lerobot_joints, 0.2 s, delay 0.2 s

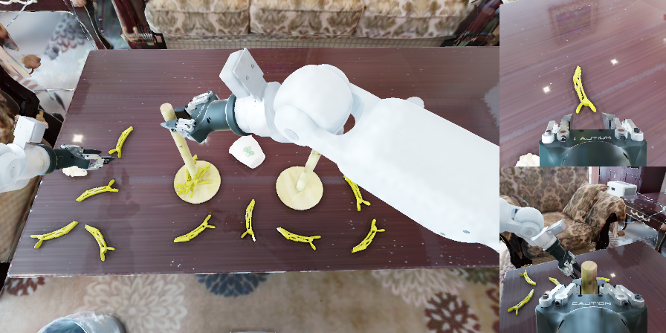R joints 15 63 -49 80 65 -28 -21, 610 152 297, 31 81 -50, 93 -36 0, 22. L joints -5 -40 55 -49 -63 26 27, 678 414 40, 52 -24 -82, -43 -90 0, 50. Camera 302 0 707, 45 -1 -89, -1 -100 1
{"right_j1.pos": 15.2, "right_j2.pos": 63.0, "right_j3.pos": -48.7, "right_j4.pos": 80.0, "right_j5.pos": 64.6, "right_j6.pos": -27.8, "right_j7.pos": -21.4, "right_grip.pos": 21, "left_j1.pos": -5.1, "left_j2.pos": -40.1, "left_j3.pos": 54.8, "left_j4.pos": -48.6, "left_j5.pos": -62.8, "left_j6.pos": 26.4, "left_j7.pos": 26.7, "left_grip.pos": 49}

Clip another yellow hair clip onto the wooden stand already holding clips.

{"right_j1.pos": 15.2, "right_j2.pos": 63.0, "right_j3.pos": -48.8, "right_j4.pos": 79.9, "right_j5.pos": 64.6, "right_j6.pos": -28.0, "right_j7.pos": -21.6, "right_grip.pos": 8, "left_j1.pos": -4.1, "left_j2.pos": -45.3, "left_j3.pos": 55.2, "left_j4.pos": -41.0, "left_j5.pos": -62.5, "left_j6.pos": 24.0, "left_j7.pos": 27.8, "left_grip.pos": 50}
